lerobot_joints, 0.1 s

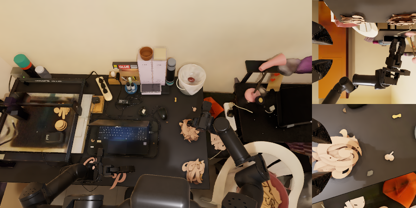R joints -38 -35 41 -78 -116 45 -66, 497 -214 134, 23 5 -97, -28 -95 -12, 53. L joints -6 63 -51 -88 95 36 -61, 217 151 201, 11 -99 0, 0 0 100, 28. Camera 70 9 1344, 43 2 -90, 3 -100 -1
{"right_j1.pos": -37.6, "right_j2.pos": -35.4, "right_j3.pos": 41.2, "right_j4.pos": -78.4, "right_j5.pos": -115.8, "right_j6.pos": 45.5, "right_j7.pos": -65.8, "right_grip.pos": 51, "left_j1.pos": -5.6, "left_j2.pos": 63.2, "left_j3.pos": -51.4, "left_j4.pos": -87.9, "left_j5.pos": 95.3, "left_j6.pos": 36.5, "left_j7.pos": -61.1, "left_grip.pos": 27}

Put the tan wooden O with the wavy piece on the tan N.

{"right_j1.pos": -34.6, "right_j2.pos": -37.3, "right_j3.pos": 39.1, "right_j4.pos": -86.1, "right_j5.pos": -119.3, "right_j6.pos": 43.3, "right_j7.pos": -70.7, "right_grip.pos": 86, "left_j1.pos": -5.6, "left_j2.pos": 63.2, "left_j3.pos": -51.4, "left_j4.pos": -87.9, "left_j5.pos": 95.3, "left_j6.pos": 36.5, "left_j7.pos": -61.1, "left_grip.pos": 28}
